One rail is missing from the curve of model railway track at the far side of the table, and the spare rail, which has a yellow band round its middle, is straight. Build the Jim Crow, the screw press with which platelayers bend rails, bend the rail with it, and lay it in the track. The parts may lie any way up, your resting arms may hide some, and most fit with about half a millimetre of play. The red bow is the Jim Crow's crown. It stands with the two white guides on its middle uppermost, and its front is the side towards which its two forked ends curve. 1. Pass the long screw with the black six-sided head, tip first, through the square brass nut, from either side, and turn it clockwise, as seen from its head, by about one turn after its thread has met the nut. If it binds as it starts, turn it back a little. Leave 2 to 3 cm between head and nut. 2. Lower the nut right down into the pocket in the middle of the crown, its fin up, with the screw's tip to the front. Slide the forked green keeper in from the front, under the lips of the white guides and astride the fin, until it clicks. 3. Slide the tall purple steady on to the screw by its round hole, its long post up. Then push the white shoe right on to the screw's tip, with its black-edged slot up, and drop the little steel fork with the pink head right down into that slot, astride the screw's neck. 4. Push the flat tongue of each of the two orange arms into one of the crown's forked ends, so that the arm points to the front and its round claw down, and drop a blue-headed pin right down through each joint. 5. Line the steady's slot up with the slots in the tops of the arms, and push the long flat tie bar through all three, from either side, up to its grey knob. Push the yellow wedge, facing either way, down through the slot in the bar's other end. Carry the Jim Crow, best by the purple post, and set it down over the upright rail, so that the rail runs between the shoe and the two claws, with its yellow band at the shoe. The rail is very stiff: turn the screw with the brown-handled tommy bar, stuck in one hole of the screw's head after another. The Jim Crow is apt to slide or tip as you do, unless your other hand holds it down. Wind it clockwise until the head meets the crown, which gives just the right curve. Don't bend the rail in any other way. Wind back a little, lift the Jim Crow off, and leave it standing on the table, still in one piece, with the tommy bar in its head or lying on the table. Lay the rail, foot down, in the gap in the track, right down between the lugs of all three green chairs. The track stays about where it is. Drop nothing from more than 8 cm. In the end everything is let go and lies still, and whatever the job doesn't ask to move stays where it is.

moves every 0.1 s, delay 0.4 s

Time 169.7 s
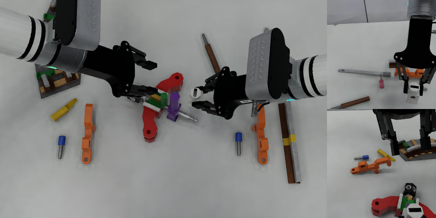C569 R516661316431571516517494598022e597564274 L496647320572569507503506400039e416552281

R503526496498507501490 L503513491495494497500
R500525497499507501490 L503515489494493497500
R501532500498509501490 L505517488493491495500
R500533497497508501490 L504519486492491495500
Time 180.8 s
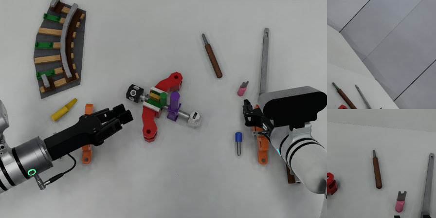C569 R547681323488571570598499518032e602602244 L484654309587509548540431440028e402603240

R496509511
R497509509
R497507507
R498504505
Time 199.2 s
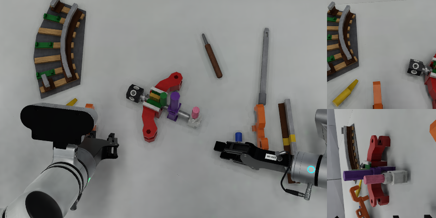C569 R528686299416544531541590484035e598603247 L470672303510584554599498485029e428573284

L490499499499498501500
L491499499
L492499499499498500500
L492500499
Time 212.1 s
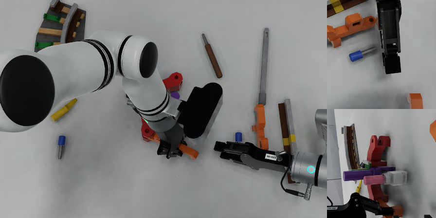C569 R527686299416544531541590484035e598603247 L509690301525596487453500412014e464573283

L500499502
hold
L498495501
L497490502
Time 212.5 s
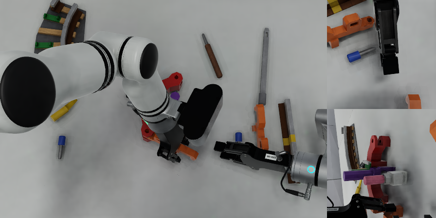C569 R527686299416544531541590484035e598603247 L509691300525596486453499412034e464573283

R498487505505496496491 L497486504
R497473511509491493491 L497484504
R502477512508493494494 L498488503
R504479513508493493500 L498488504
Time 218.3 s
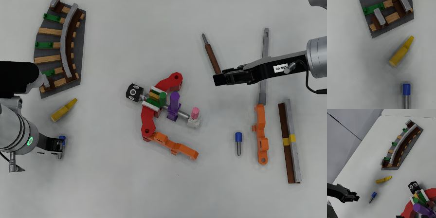C569 R523641318421561510555561557027e604560269 L444680299500599512600501493019e442544287

L500517499
L500514499
L500511498
L500508498
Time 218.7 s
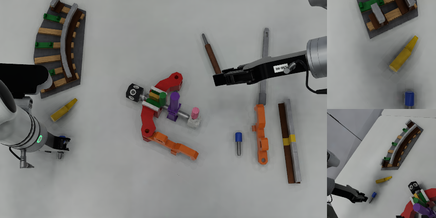C569 R523641318421561510555561557027e604560269 L444688301500599511600501493019e443552288

L500507499
L500507500
L500507499
L499507499
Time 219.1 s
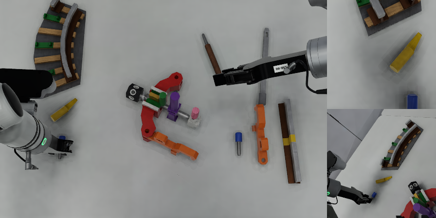C569 R523641318421561510555561557027e604560269 L445693302500599511600501493019e444557288

L499506499
L500504499500500501491
L501502498500500501491
L501501499500500500485
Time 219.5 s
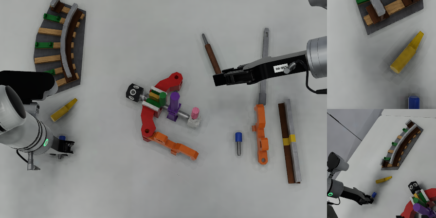C569 R523641318421561510555561557027e604560269 L445695302500599511600501493019e444560288

L500500500500500500490
L500500500500501500494
L500500500500501500494
L500500500500500500494
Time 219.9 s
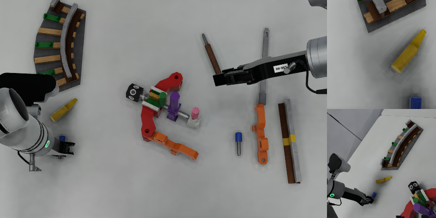C569 R523641318421561510555561557027e604560269 L444697302499599511600501494009e445561288

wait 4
L506486501502502498494
L512472503504505496494
L522469511508508493494
L530472517511510491494
L529478513511509492494
L526482511510508493494
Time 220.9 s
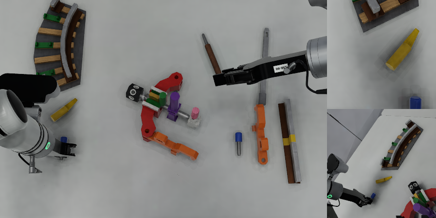C569 R523641318421561510555561557027e604560269 L447694301502599512600499491007e442559288

L520487508507506495494
L520487508508506495494
L526484509510507494494
L522487506508506495494
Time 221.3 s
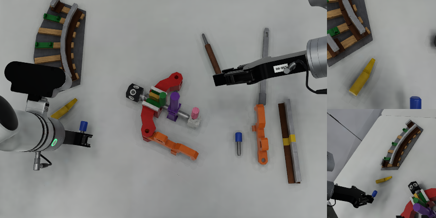C569 R523641318421561510555561557027e604560269 L460683306516596525596490476007e432553287

L521488507508506496494
L527485509510507495494
L524487507508507495494
L524489505508507495494
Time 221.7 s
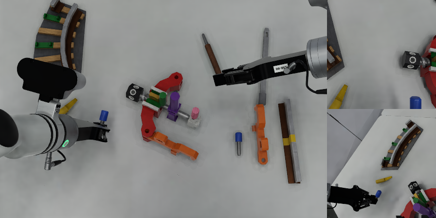C569 R523641318421561510555561557027e604560269 L469678309526591533593486466007e426554286

L527486507510507495494
L524488505508506496494
L524488505509506496494
L526487506510506496494
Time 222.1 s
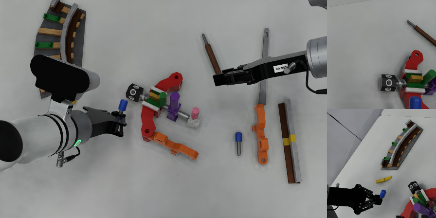C569 R523641318421561510555561557027e604560269 L480671313536583542588485454007e424557285

L525488504508505496494
L515494501504503497494
L511495502504503498494
L511494504505503498494
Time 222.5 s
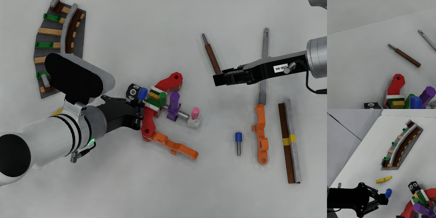C569 R523641318421561510555561557027e604560269 L489666317544575549583487446007e423560284

L513494503505502498494
L510496502504502499494
L509496501503502499494
L507496502503501499494
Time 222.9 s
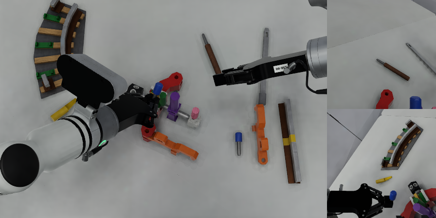C569 R523641318421561510555561557027e604560269 L497662318551568553579489439007e424564284

L507497502503501499494
L507497502
L507497502502502499494
L505497501
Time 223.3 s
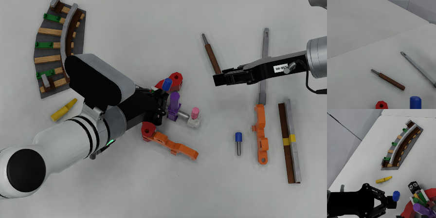C569 R523641318421561510555561557027e604560269 L500660319553564555577490437007e424566285

L503499500
hold
hold
hold
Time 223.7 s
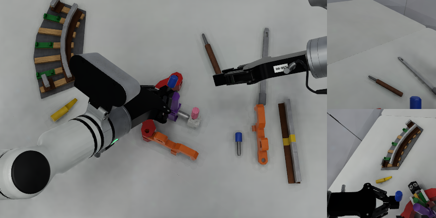C569 R523641318421561510555561557027e604560269 L503659320555562556576492435007e425567285

hold
R487506504500501499500
R474512508499502498500
R474508505
R475508504500500499500
R477512506500501498500
R477510505
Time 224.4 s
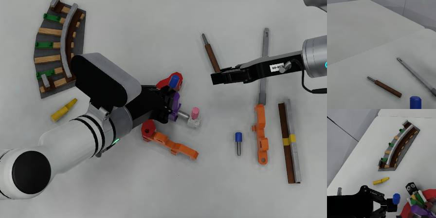C569 R520643320423562512557561555027e603560270 L503659320555562556575492435007e425567285

R482509503
R487509503
R489508501
R491507502
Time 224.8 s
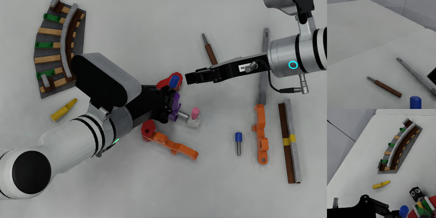C569 R512647321424564512559560554027e597562275 L503659320555561556575492435007e425567285

R493505501
R494504501
R494504501
R494504501
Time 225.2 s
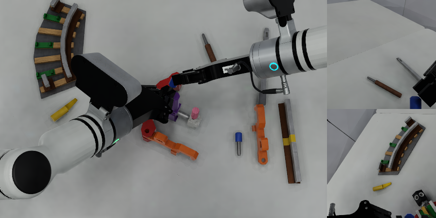C569 R506651323424564512559560554027e593566277 L503659320555561556575492435007e425567285

R493504501
R495503501
R497502501500500499473
R499501501500500499473
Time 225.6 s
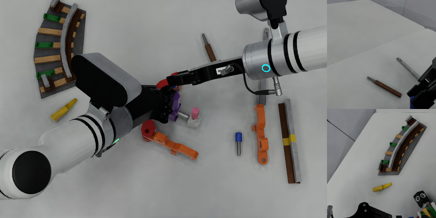C569 R504653323424564512559560554027e592567278 L503659320555561556575492435007e425567285

R499499501501500500485
R500500501501500500487
R500500500500500500487
R500500500500500500487
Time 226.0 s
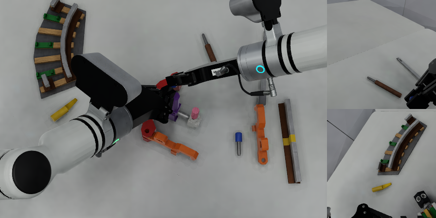C569 R503654323424564512559560554015e590568278 L503659320555561556575492435007e425567285

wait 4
L499500500501500500523
L499500500501500500523
L500501499500500500517
hold
hold
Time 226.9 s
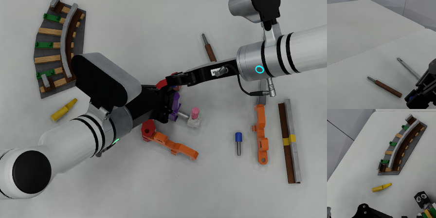C569 R502654323424564512559560554013e590568278 L503659320555561556575492435009e425567285

hold
hold
L497497497
L494494495
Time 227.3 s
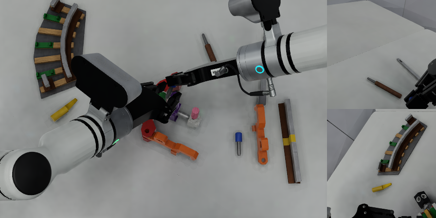C569 R502654323424564512559560554013e590568278 L504659320555561557575492435028e425567285

R496505497505498498490 L486486490
R492510493510496496490 L480479485
R491511491509496496490 L481480486
R492514491510495495490 L483498488494503501500
R489517489513494494490 L484515487487508502500
R486518486514493494490 L481522487485509502500
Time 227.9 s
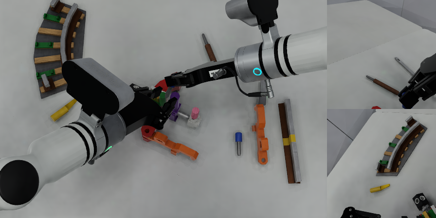C569 R501655323425565514559555558013e590568278 L500655315556561556575492434028e422565284

R486518486514493494490 L480523487485509501500
R488517488513493494490 L479526484486508500500
R488515488511493493490 L477529483486507499500
R490510492508495495490 L480524485489504499500
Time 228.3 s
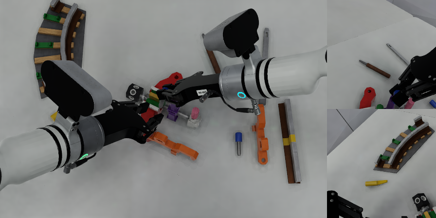C569 R497661319429568521558539571013e589570279 L495657308559568543570483431028e414559280

R489508492508495496490 L477527483490502497500
R491511492509495495490 L483526479490504494500
R489510491508494496490 L481529477488502494500
R492505495505496498490 L492517482491501496500
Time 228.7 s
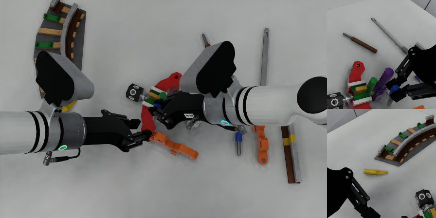C569 R494668315434570526554520582013e585572280 L489665303565573522561469427028e401566270

R496506496503498498490 L496511489495500495500
R497507498503499498490 L495510492497502494500
R496507496502498499490 L492513491495500495500
R497505497501498499490 L496509492496500496500
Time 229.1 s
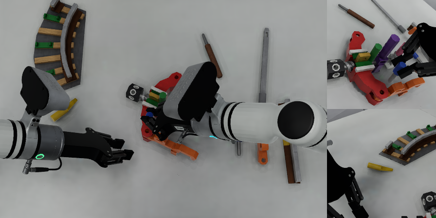C569 R491672312436571530549508587013e580574282 L482674296570571510554456428028e395583256

R499505499501499499490 L497507494498500497500
R499504499 L498505496498501497500
R499504499501500499490 L497505497498501497500
R500504499501499499490 L498504497
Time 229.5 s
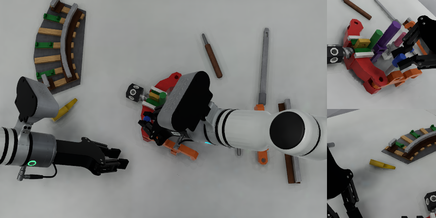C569 R489674311437571531547503588013e578575282 L479679293575566505549450429028e397590252

R498503498501499499490 L499504497499500498500
R499503499 L497504497499500497500
R499502499 L498503499
hold
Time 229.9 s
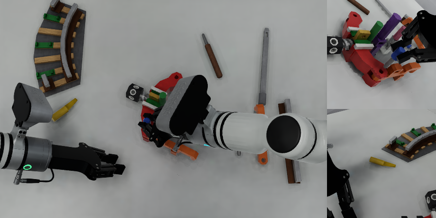C569 R489676311437571532547502588014e577576282 L478681291577564503546447429028e399593251

hold
hold
hold
hold
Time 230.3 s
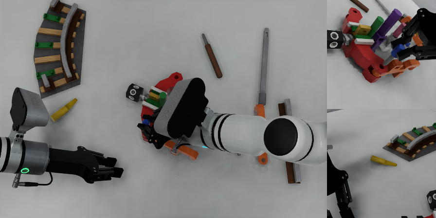C569 R489677311438571532546501589014e576577282 L477682290579562502545444430028e400595251

hold
R500502499501499499490
R500503499
R499503500
R500503501
R500505500
R500506499
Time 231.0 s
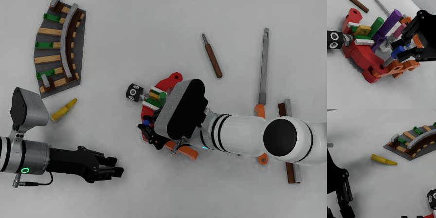C569 R489677310438572532546500589014e575577282 L477682290579561502545444430028e400596251

R500506499
R500506499
R500507500
R500507500
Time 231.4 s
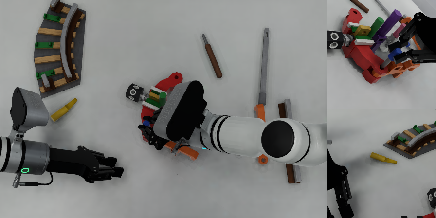C569 R489679311438572532545499589014e575579282 L477682290579561502545444430028e400596251

R500504499
hold
hold
hold
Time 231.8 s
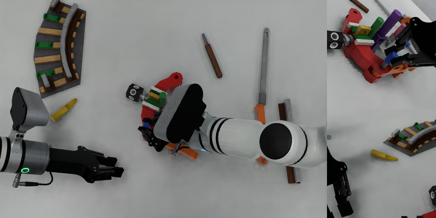C569 R489682311438572532545499589014e575581281 L477682290579561502545444430028e400596251

R500503500
R500505500
R500507500
R500507500
R500504499
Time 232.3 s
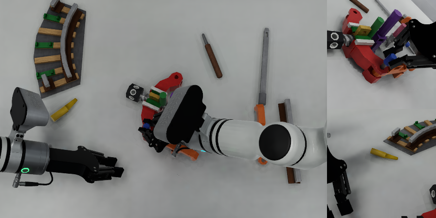C569 R489682311438572532545499589014e575582280 L477682290579561502545444430028e400596251

hold
hold
hold
R500500500500500500521
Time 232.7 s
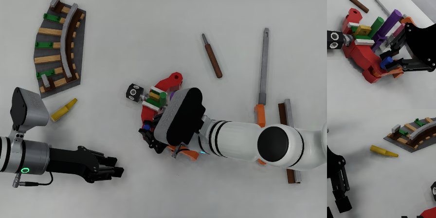C569 R489685311438572532545499589014e575585279 L477682290579561502545444430028e400596251

R500500500500500500521
R500500500500500500517
hold
hold
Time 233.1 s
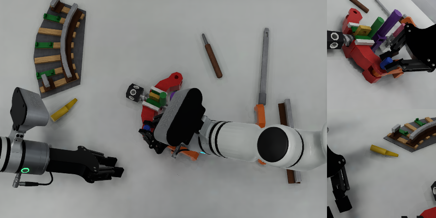C569 R489685311438572532545499589015e575585279 L477682290579561502545444430028e400596251

hold
hold
R503496499
R506493497
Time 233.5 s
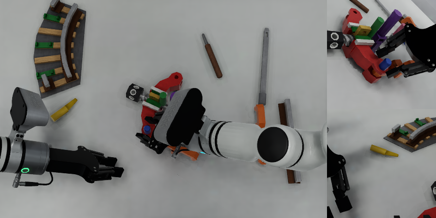C569 R489685311438572532545499589033e576585279 L477682290579561502545444430028e400596251

R510490497
R512487497
R513486497
R514486497
R513482500494501504500
R511479502487501508500
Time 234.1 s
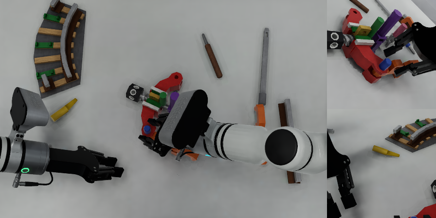C569 R491683309438572532545500589033e577583279 L477682290579561502545444430028e400596251

R516478505485501507500
R518479502484501506500
R516475503483501506500
R516475502482502505500
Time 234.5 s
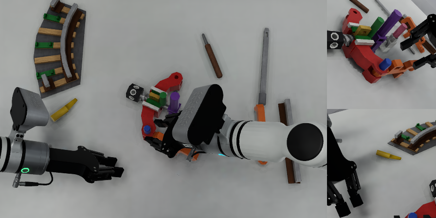C569 R494675306434570527545508589033e585577279 L477682290579561502545444430028e400596251

R516471502482502504500
R516468502482502502500
R521466505483503499500
R525466505484503497500
